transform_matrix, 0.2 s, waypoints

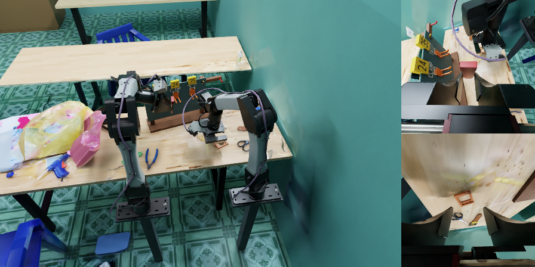R 310 -129 56, 13 6 -99, 98 13 14, 81. L 371 80 221, 5 -94 -33, -97 3 -24, 29. Camera -539 74 974, 69 -10 -72, -14 -99 0
right matrix: -0.132 0.982 0.134 0.310 0.990 0.125 0.063 -0.129 0.045 0.141 -0.989 0.056; gripper: 0.081
left matrix: -0.233 -0.971 0.054 0.371 -0.337 0.029 -0.941 0.080 0.912 -0.237 -0.334 0.221; gripper: 0.029

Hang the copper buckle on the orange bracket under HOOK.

right matrix: -0.187 0.977 0.102 0.309 0.982 0.183 0.048 -0.131 0.028 0.109 -0.994 0.046; gripper: 0.082
left matrix: -0.227 -0.972 0.053 0.371 -0.343 0.029 -0.939 0.081 0.911 -0.232 -0.340 0.220; gripper: 0.017
